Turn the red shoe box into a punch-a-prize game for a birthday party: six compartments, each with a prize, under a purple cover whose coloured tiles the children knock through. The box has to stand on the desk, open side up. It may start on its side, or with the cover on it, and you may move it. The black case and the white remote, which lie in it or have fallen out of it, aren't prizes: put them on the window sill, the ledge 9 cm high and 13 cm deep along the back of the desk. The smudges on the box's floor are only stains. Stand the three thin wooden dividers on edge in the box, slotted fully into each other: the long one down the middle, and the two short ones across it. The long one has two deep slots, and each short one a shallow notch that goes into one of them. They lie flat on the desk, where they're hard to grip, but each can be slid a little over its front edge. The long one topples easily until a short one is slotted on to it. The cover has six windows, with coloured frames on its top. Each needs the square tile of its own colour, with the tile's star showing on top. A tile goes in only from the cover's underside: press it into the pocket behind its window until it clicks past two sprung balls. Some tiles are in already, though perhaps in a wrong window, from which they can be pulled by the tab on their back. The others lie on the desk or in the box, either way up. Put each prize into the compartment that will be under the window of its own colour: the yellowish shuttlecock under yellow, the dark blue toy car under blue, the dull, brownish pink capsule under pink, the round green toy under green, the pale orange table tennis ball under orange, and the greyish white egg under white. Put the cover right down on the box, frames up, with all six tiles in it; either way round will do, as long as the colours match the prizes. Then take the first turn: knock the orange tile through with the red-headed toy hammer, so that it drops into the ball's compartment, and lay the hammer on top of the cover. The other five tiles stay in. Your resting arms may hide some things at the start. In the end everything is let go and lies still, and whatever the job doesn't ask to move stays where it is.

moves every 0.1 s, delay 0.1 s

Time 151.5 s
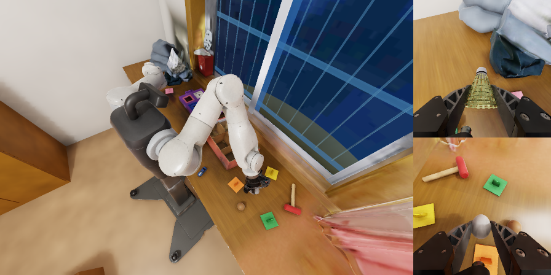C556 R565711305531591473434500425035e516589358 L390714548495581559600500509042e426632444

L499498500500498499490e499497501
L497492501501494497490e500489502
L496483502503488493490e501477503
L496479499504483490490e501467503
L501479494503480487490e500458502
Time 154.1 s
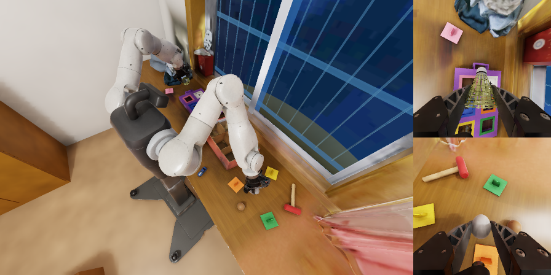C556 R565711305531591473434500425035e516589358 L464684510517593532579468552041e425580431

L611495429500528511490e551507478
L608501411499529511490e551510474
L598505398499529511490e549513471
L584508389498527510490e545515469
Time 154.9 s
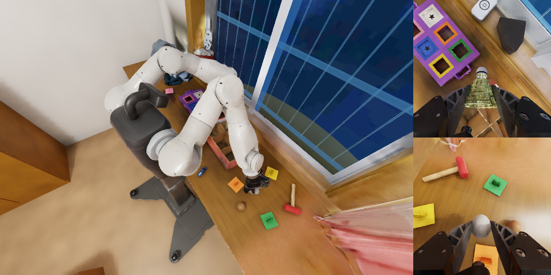C556 R565711305531591473434500425035e516589358 L534687430506598518598498479041e461589410

L511503459499507503490e510507488
L506501484e504502495
L501500498
hold
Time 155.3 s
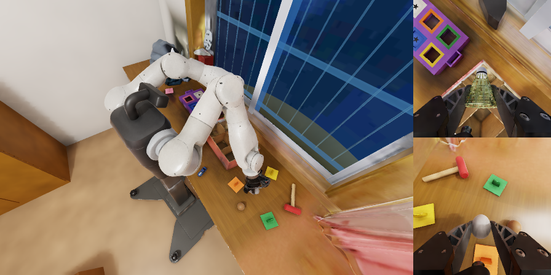C556 R565711305531591473434500425035e516589358 L537687420505598517596500473041e464592405

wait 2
L500515498
L501530495
L500533494
L500531497
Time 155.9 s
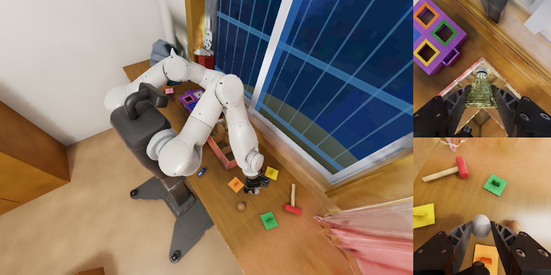C556 R565711305531591473434500425035e516589358 L537695418504599517596500473041e466595406

L501533500e504525510
L499537500e504529511
L500526498
L501524499
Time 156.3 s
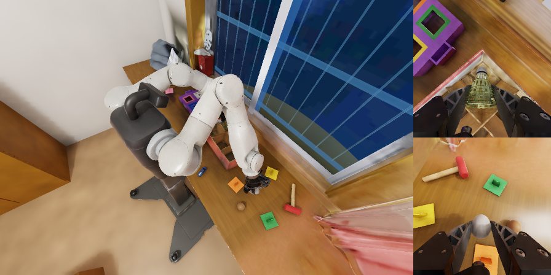C556 R565711305531591473434500425035e516589358 L537709418504599516596501473041e468605408

L502528501
L499521500500500500514
L500506500500500500511e499506504
L501498501500500499510e498502505
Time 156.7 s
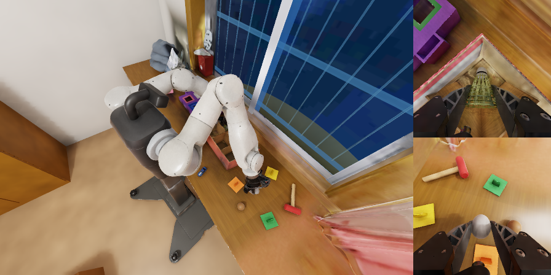C556 R565711305531591473434500425035e516589358 L537716418504599517596500473046e470611408

hold
hold
hold
L501491500
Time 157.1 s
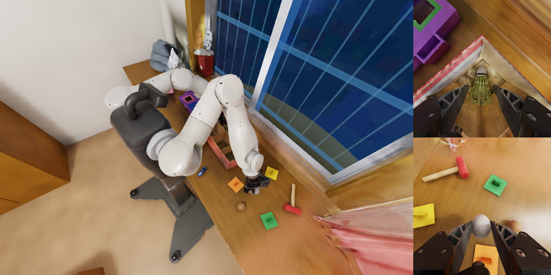C556 R565711305531591473434500425035e516589358 L537716418505599516596500473051e469610409

L501483500
L501467501
L499456500
L501446500
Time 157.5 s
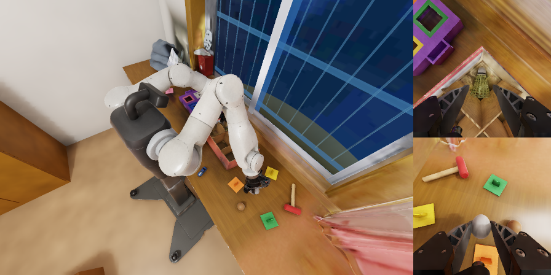C556 R565711305531591473434500425035e516589358 L537707418505599517596500473051e467605410

L500443499e487472505
L500465499e492486505
L500489500
L498502498
